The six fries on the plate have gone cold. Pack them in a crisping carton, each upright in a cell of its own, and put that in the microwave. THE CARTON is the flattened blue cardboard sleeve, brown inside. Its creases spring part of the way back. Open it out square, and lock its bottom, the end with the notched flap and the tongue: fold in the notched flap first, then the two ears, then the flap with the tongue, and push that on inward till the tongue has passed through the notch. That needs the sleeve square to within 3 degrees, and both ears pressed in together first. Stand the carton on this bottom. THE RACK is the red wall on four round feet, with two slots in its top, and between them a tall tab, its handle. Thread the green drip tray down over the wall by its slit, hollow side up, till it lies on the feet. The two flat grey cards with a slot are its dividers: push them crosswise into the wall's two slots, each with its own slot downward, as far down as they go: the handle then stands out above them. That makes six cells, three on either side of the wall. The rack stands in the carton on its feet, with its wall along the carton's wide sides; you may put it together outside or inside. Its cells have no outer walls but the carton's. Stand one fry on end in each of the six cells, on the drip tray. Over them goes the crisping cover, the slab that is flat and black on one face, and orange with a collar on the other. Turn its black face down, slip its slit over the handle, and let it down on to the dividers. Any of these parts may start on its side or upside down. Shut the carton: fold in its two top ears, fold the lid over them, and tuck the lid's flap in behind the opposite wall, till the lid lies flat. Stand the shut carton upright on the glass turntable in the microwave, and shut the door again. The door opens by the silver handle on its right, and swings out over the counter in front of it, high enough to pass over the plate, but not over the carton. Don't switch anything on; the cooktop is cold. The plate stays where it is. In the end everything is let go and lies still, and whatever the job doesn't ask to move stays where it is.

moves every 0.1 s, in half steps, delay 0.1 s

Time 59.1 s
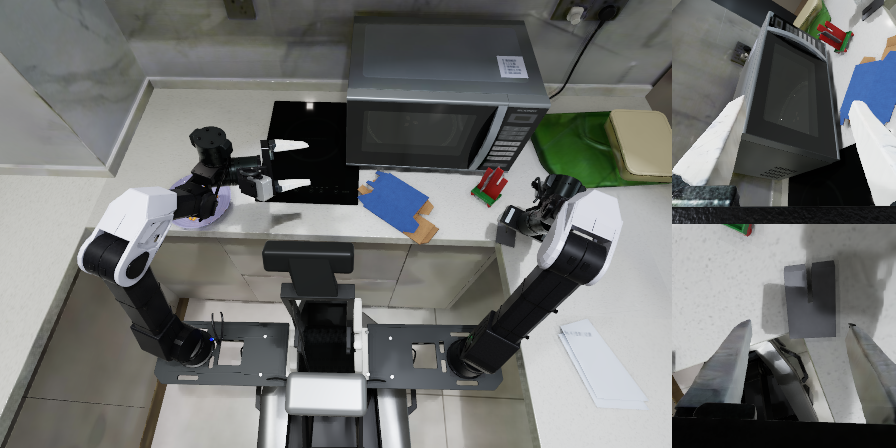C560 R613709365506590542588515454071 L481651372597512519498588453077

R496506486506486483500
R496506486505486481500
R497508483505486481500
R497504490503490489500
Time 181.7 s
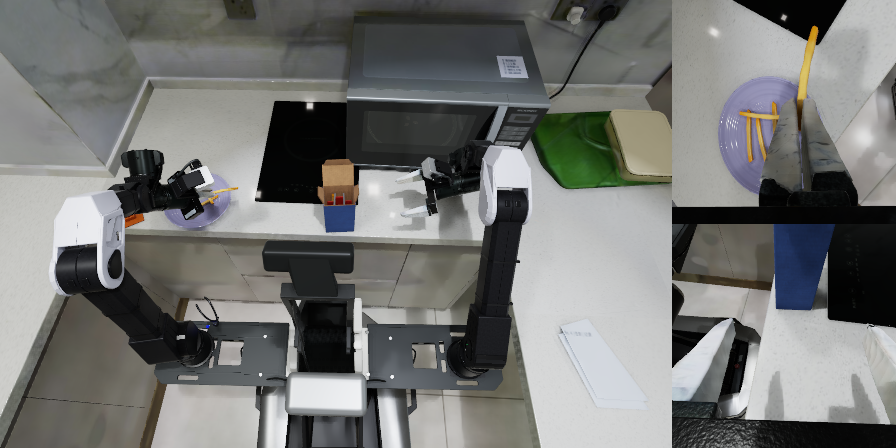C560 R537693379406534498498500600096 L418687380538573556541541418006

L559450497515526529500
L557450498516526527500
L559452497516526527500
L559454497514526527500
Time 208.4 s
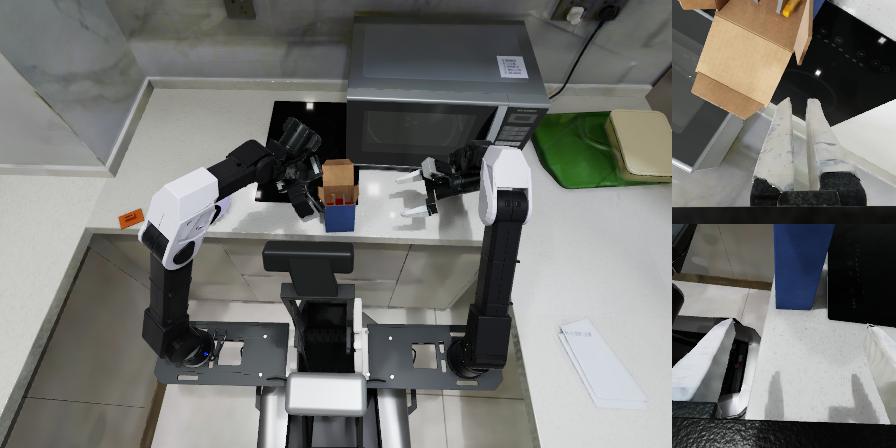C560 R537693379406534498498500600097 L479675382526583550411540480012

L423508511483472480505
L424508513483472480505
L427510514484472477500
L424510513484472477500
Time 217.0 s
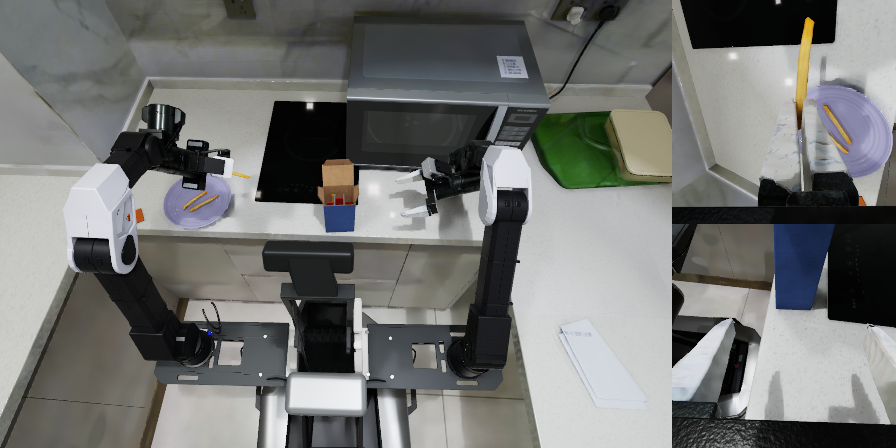C560 R537693379406534498498500600097 L427673386530583547484553417006

L551468484514520524500
L547472486511518514500
L547470486511518514500
L552470485513520525500
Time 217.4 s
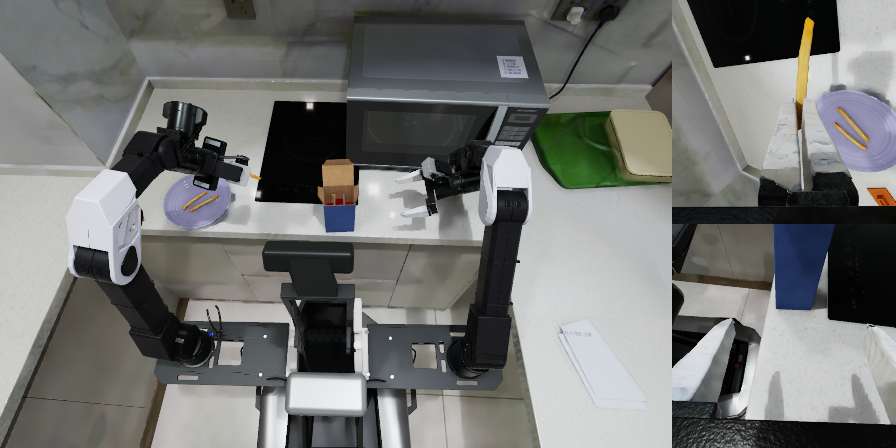C560 R537693379406534498498500600097 L435668384524584550468555423006

L572466480516526527500
L574466479518528526500
L572470476516528527500
L573472478514526527500
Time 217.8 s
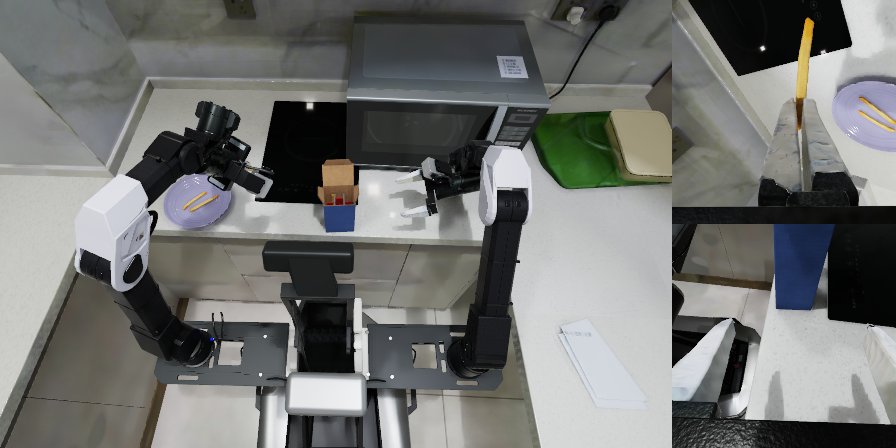C560 R537693379406534498498500600097 L445664381516583554448554433006

L573476478514526527500
L572478480516528527500
L574488479515528529500
L573488478512526528500
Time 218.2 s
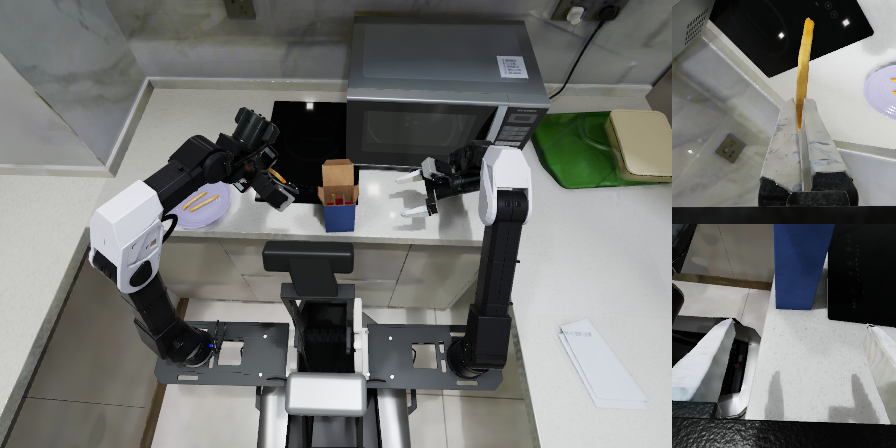C560 R537693379406534498498500600097 L458659377509578561427547450006

L573492478512526528500
L572494480514526527500
L572498480512526528500
L571498479513526530500
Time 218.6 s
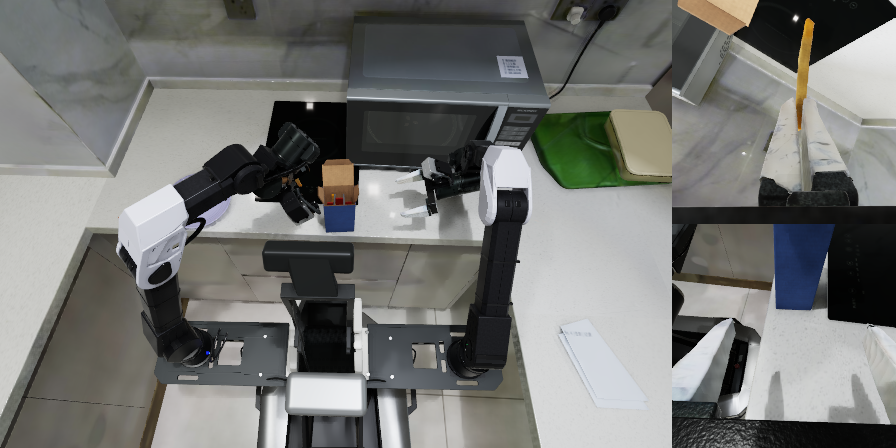C560 R537693379406534498498500600097 L472657373503572569410532470006

L568504481514524527500
L560506483511520522500
L547506486508516516500
L536508490505514513500
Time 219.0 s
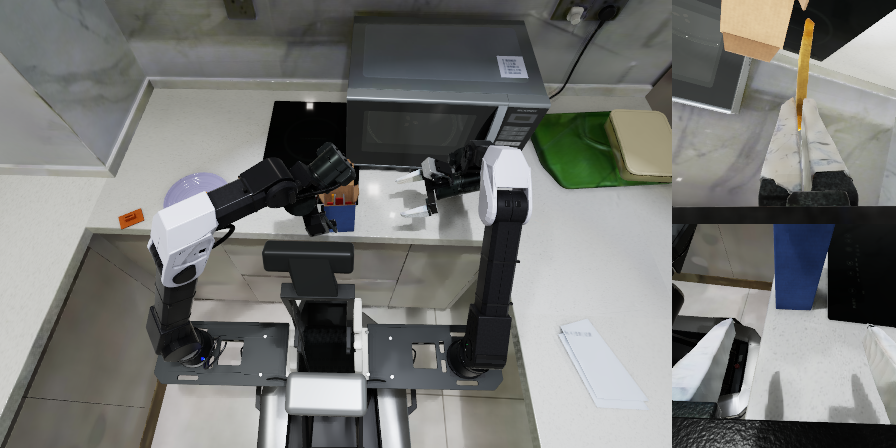C560 R537693379406534498498500600097 L484657369501566575402517486006

L528508493504510511500
L522508494503508510500
L520508495502508508514
L516508495503506505505
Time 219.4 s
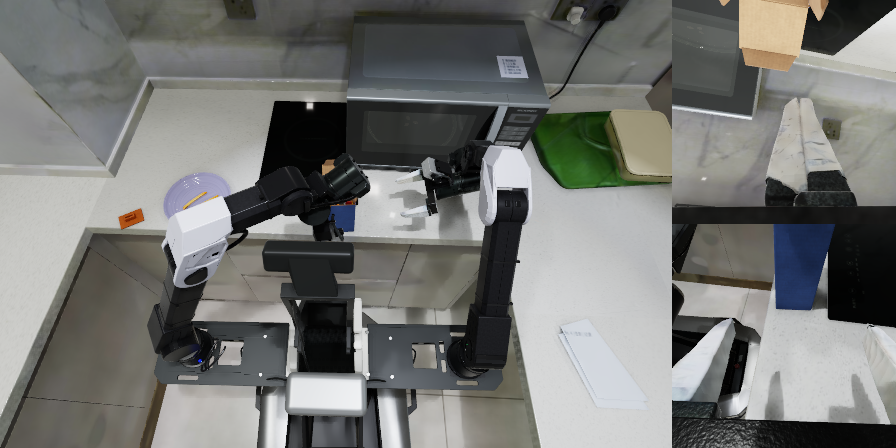C560 R537693379406534498498500600097 L489659368501564577401509493004

L515506498503504505500
L514506496501506506500
L517508497501506506500
L511504498
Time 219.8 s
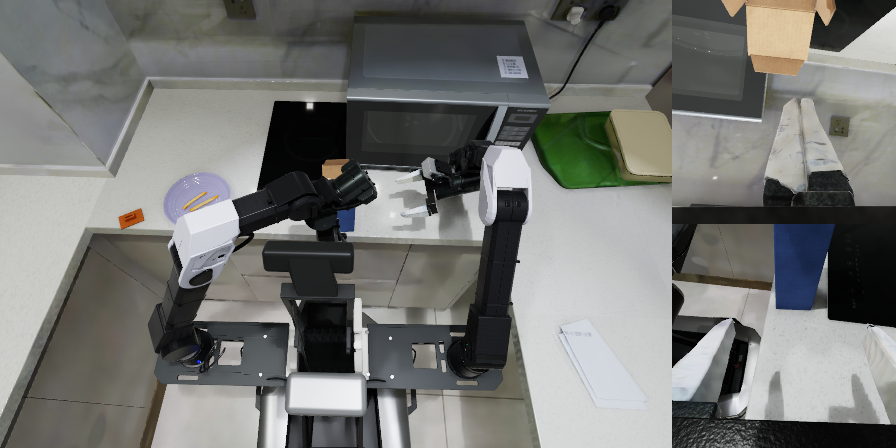C560 R537693379406534498498500600097 L491660367501563578400506496003

L506502499
hold
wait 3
R479480496500502488500 L481508504495494491500
R460460491500504477500 L463518508490486483500
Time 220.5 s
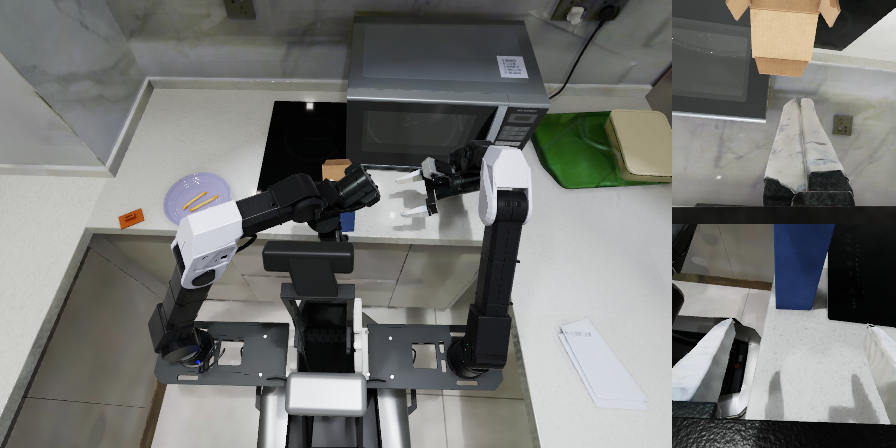C560 R537693379407536498499502600097 L493661367501563578400505497003

R453444488508500479500 L455518511491484485500
R450434486509500480500 L453512512491484482505
R450438486505504476500 L452516510489482478505
R454444485507502480500 L455514511492484484500
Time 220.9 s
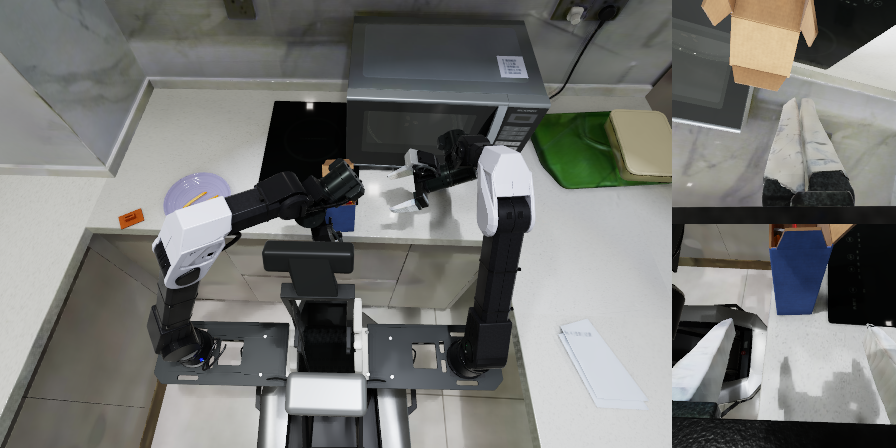C560 R529686378414551501504504600097 L486665368501568573402517486004

R452440487509500480500 L457514510492484484500
R449440489505504476500 L454518509489482478500
R452446487505502481500 L457514510490484483500
R450444486505500481500 L455514511491482482505
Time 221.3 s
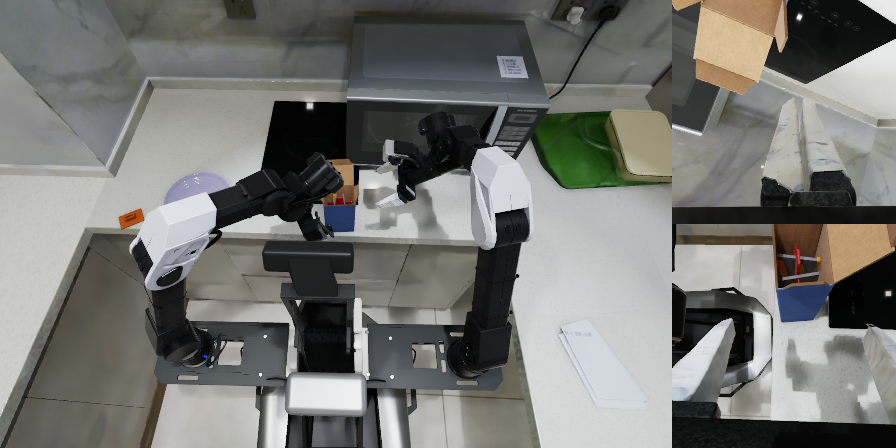C560 R522678376422563504508503600097 L479669370502572569407526476005

R448444487502504476500 L452518510489482478505
R450450490503502482500 L454516509490484483500
R468474493502498492500 L449516512490480480500
R488498500 L444520512487478475500
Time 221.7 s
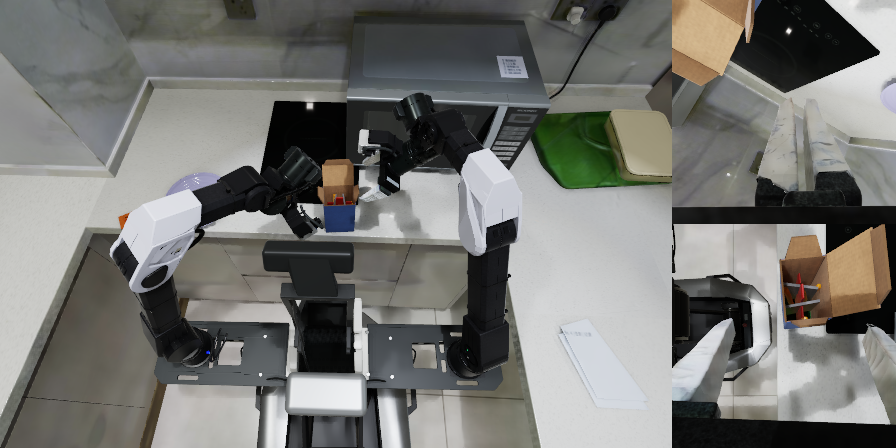C560 R513667374432573508510499599097 L471672371504577564414535464008

R499506503 L433524512486476473500
R500504500 L434524514486474473500
L434524514486474473506
L434526514486474473506
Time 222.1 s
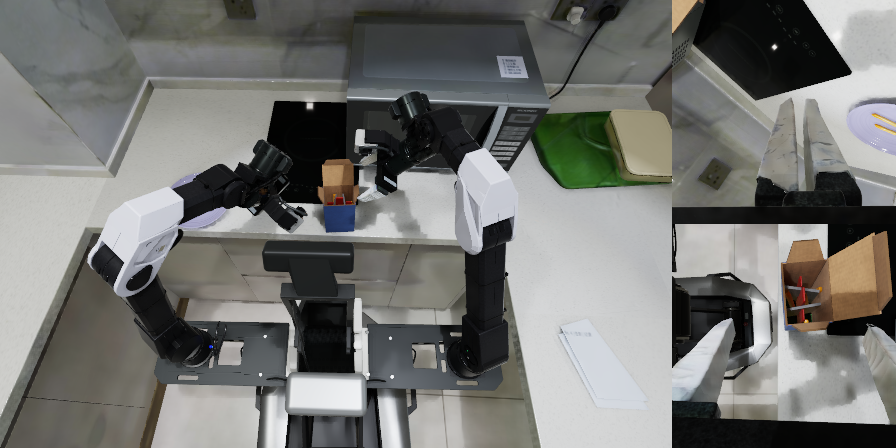C560 R511667374433574507510500600097 L461677373510581557428546448008

L433524512486474473505
L433524512486474473500
L434524514486474473500
L434526514486474473500
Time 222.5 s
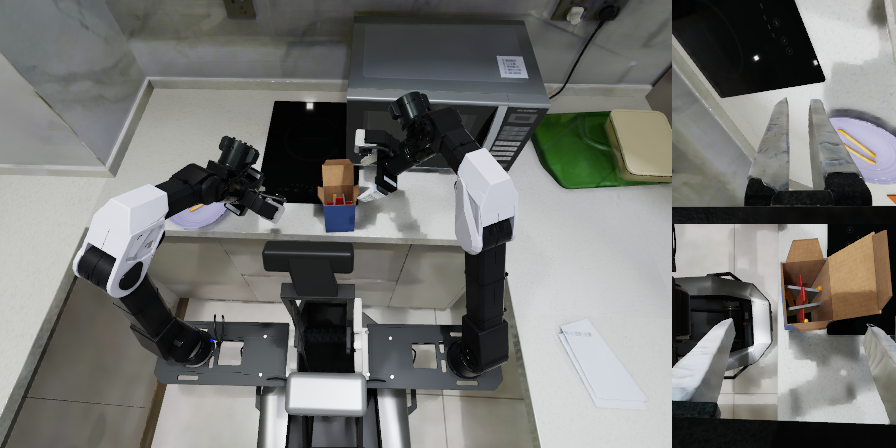C560 R512667374433574507510500600097 L450682376517584551447551432016

L434526514485474474500
L433528512484474473500
L434530514484474473500
L434532514485472474500
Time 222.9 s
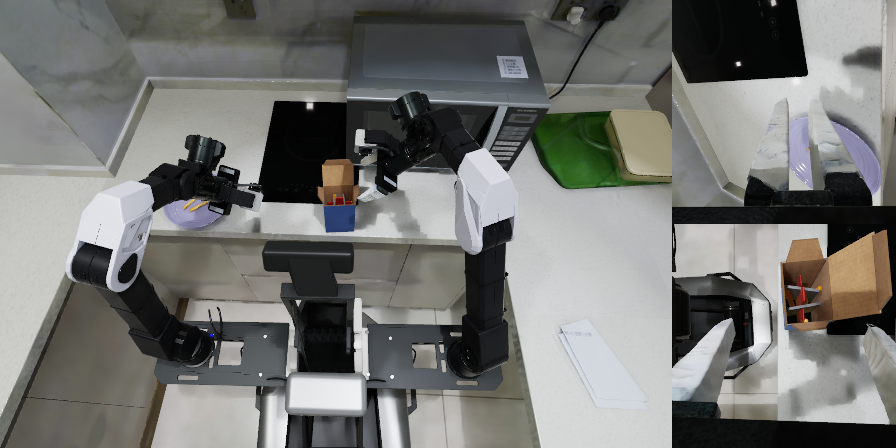C560 R512667374433574507510500600097 L438686378527585546470553421016

L435530513485472474500
L435530513484474473500
L435530513484474473500
L434530514485474474500
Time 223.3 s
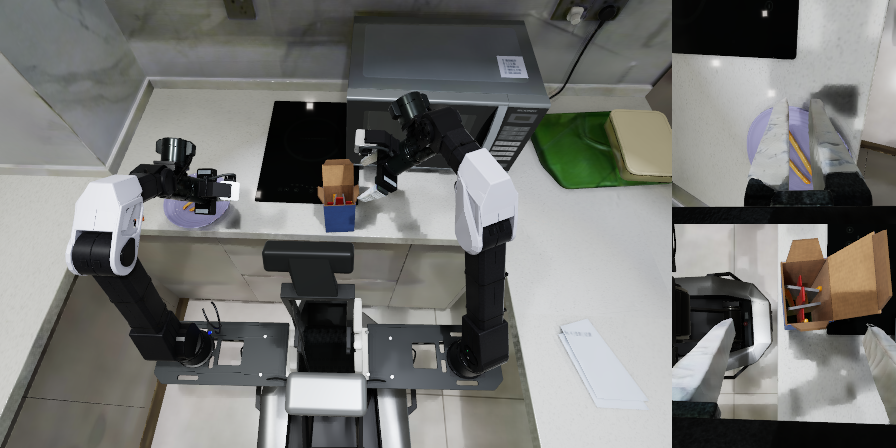C560 R512667374433574507510500600097 L426693381537583541497545411016

L435528513485474474500
L437528515484474473500
L435530513484474473500
L434530514484474473500
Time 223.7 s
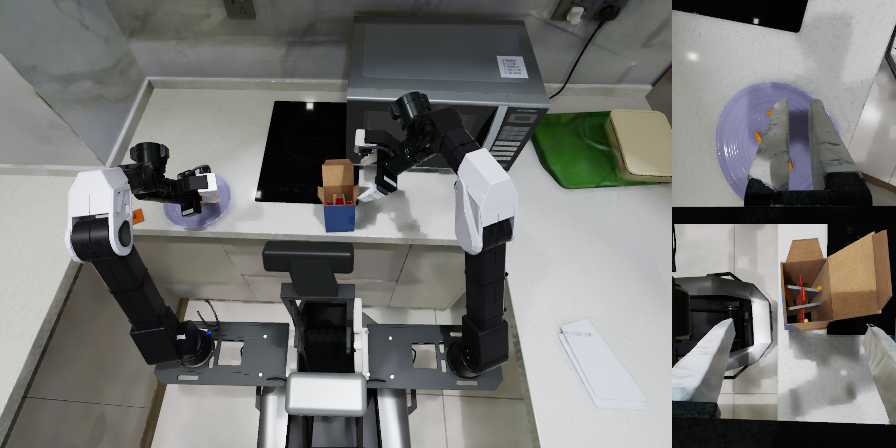C560 R512667374433574507510500600097 L415698383546580539519534408016

L435528513484474473500
L435528513484474473500
L458518508491484485500
L463516508492486486500
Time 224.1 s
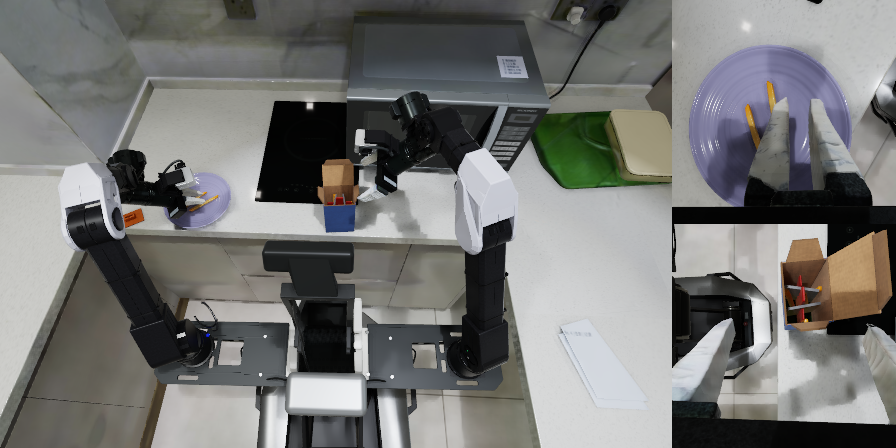C560 R512667374433574507510500600097 L403703386554575539538520410016

L465514507491486482500
L458514508491484482500
L474514504494488490500
L481508504495492491500
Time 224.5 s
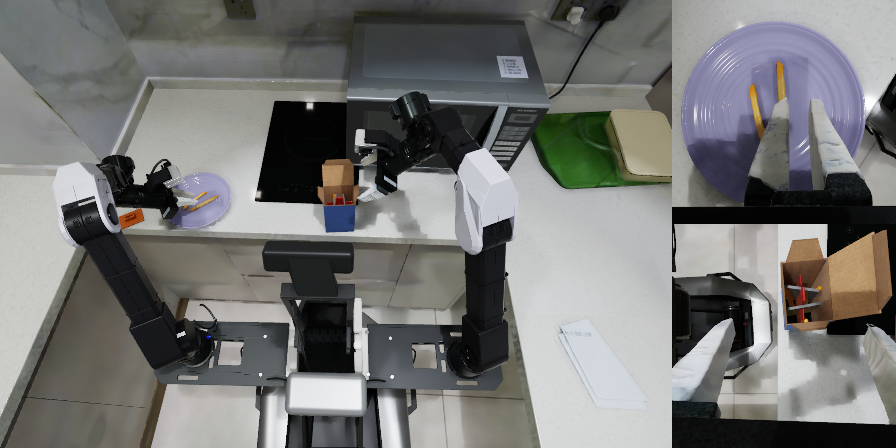C560 R512667374433574507510500600097 L397706387558571540547510413016

L480506502495492491500
L477504504495490491500
L480508502495492491500
L483506503498494492500
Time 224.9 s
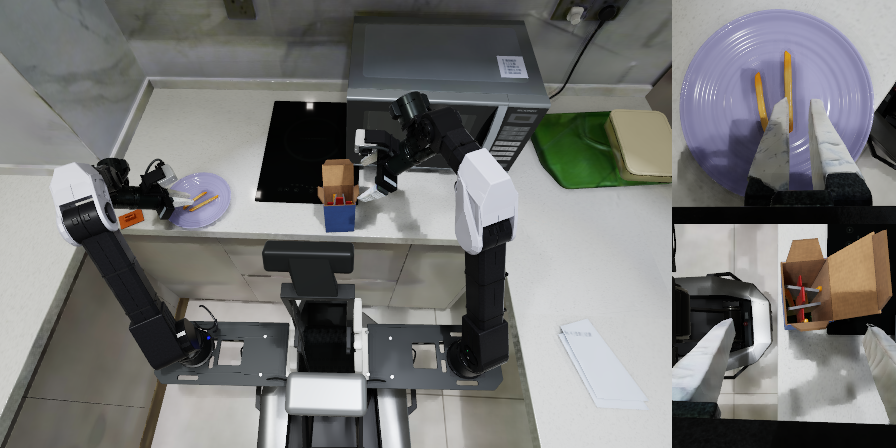C560 R512667374433574507510500600097 L395707388559569540551506414016

L483506503496494493500
L483506503496492493500
L485504502496494493500
L491502501
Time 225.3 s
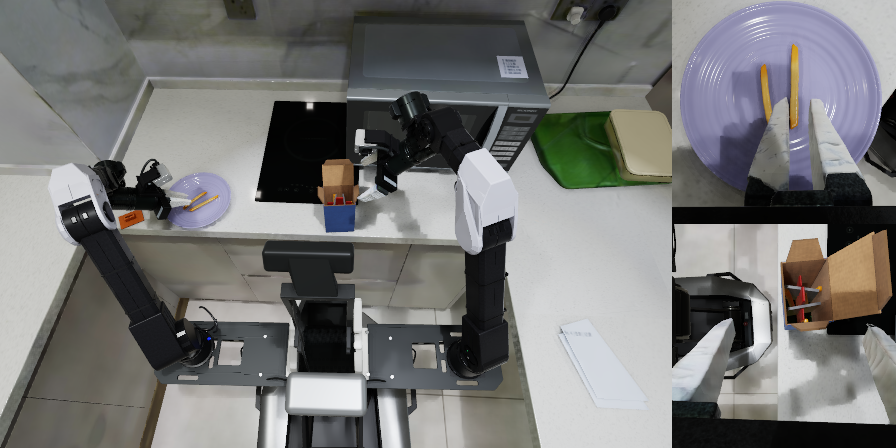C560 R512667374433574507510500600097 L392709389561568541555501416016

L496500500
hold
hold
L504518502
L509534507
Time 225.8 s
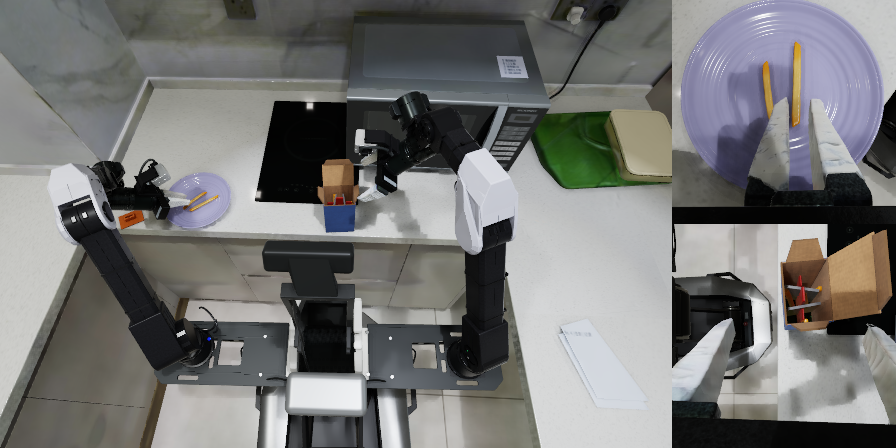C560 R512667374433574507510500600097 L391709389562567541556500417016

L512540504
L511534503
L508526502500502500500
L507522503
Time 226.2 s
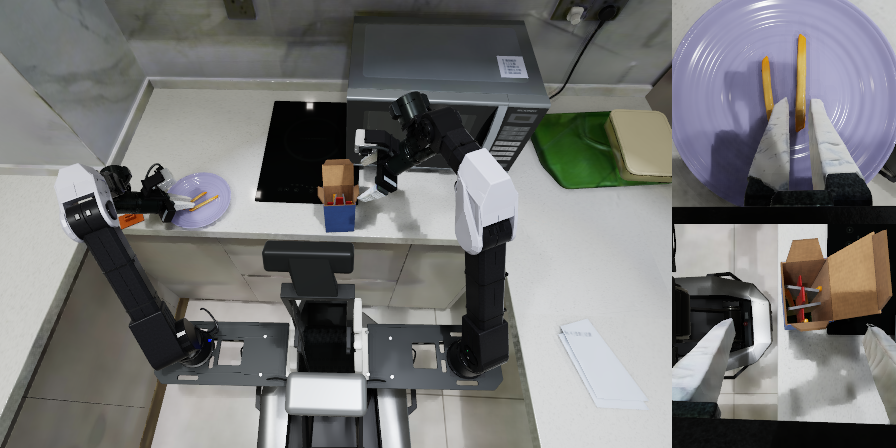C560 R512667374433574507510500600097 L392715390562567541556500417016

L508520502
L505514501
L504514500
L503514501
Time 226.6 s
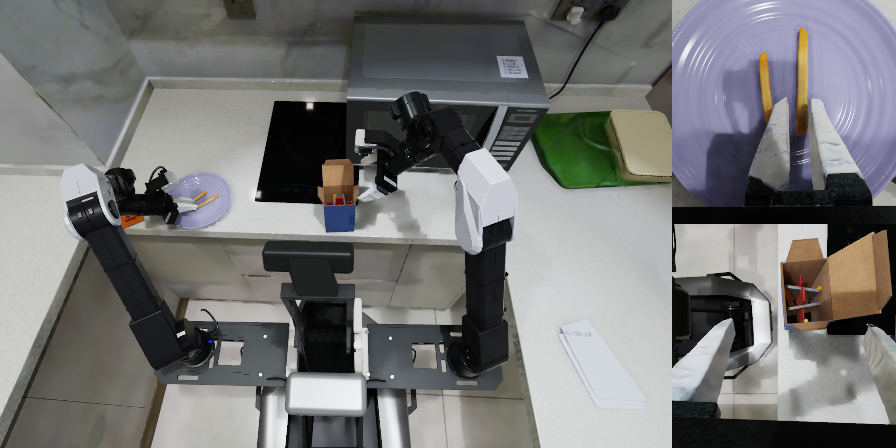C560 R512667374433574507510500600097 L393718391562567541555500417016

L503518498
L503514498
L503508498499500498490
L503504501500500500490
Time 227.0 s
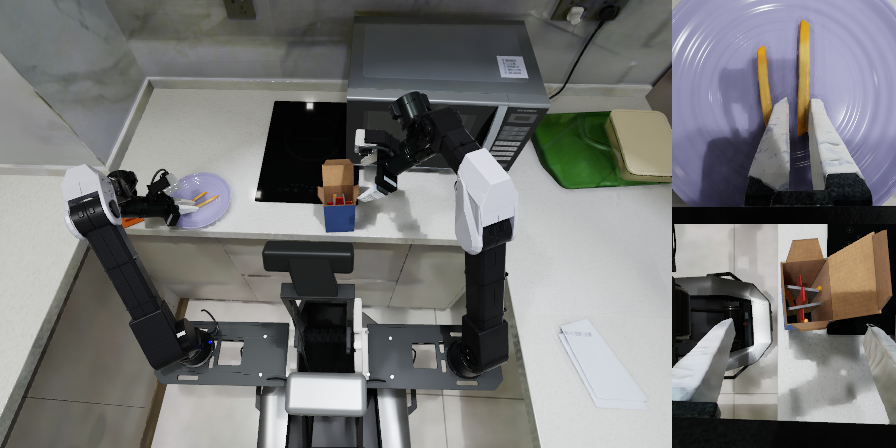C560 R512667374433574507510500600097 L393721391562567541555500417016

hold
hold
hold
hold
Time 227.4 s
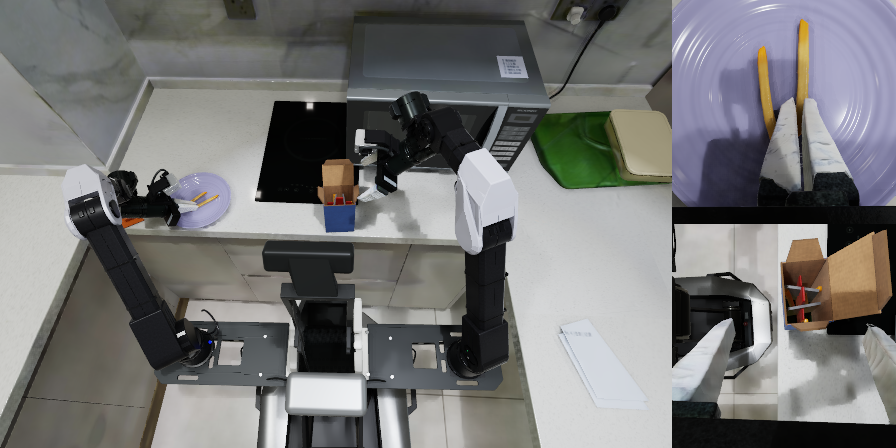C560 R512667374433574507510500600097 L393721391562567541555500417007

L502500499500502500505
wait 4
R519520505500496512500 L498490504501500502500
R540542509502494522500 L496480509504500502500
R551546511500498519500 L494476510507500503500
R552544509498498520500 L500458507507502503500
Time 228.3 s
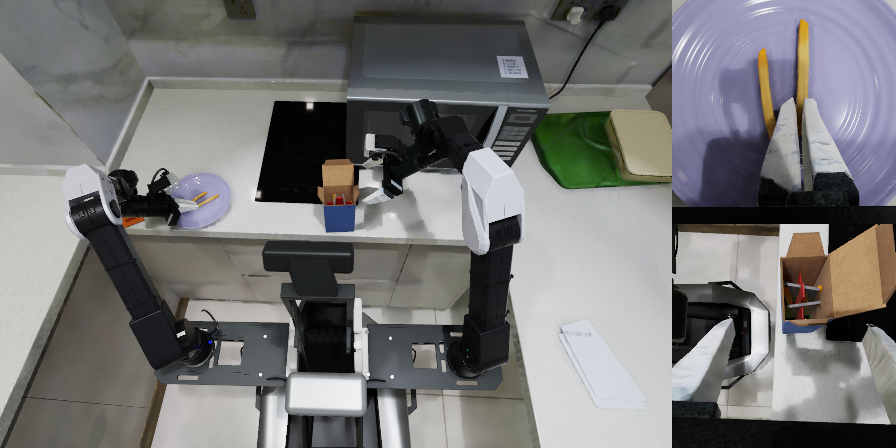C560 R514671374427568505506499600097 L393720391562567541555500417007

R551544511501496525500 L504436502505502504500
R548546511498498520500 L503434505506502506500
R547550512497500518500 L520436502512510512500
R545550513497496523500 L535438496515516517500
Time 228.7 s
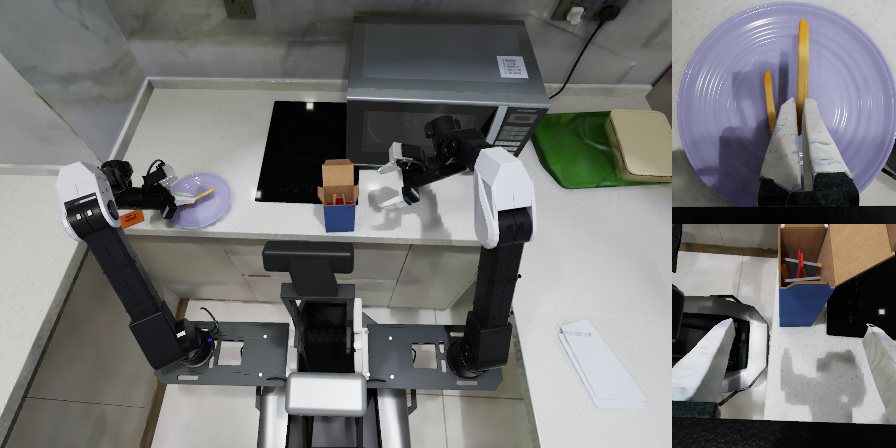C560 R524679376417555503502499600097 L394711392561568542553504415007

R547554512496496521500 L543436493513516518500
R550560514494498522500 L544440492513516518500
R554564512494496525500 L549444492514520520500
R548560513492498521500 L542454492512518516500
